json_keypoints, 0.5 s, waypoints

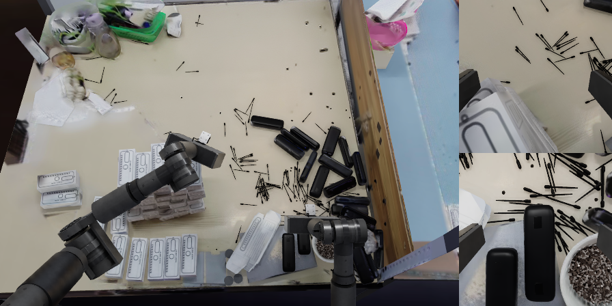R 424 -267 112, 39 -2 -92, -5 -100 0, 80. L 618 35 229, 45 -23 -86, -46 -89 -1, 80. Camera 25 -41 1354, 46 1 -89, -2 -100 -1
{"right": {"points": [377.2, -264.4, 221.8, 426.8, -217.0, 111.4, 422.2, -316.6, 111.6]}, "left": {"points": [563.7, 62.4, 332.0, 595.3, -9.6, 228.5, 641.2, 79.2, 229.0]}}

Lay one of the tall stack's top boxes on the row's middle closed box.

{"right": {"points": [375.9, -265.0, 221.1, 426.6, -217.0, 111.5, 422.4, -316.8, 111.4]}, "left": {"points": [545.6, 62.2, 336.1, 576.8, -9.9, 232.5, 622.4, 79.1, 232.6]}}
